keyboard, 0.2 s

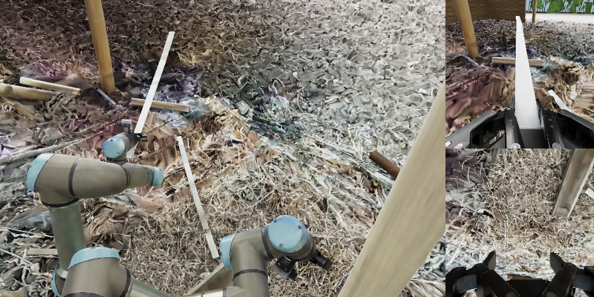R 239 939 569, 34 86 37, -75 1 66, 88. L -383 1126 1282, 9 52 85, 99 0 -10, 33. Camera 1352, 0 69 73, 100 0 0

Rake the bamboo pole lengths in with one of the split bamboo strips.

L> d5 f11 w67 k1 x33
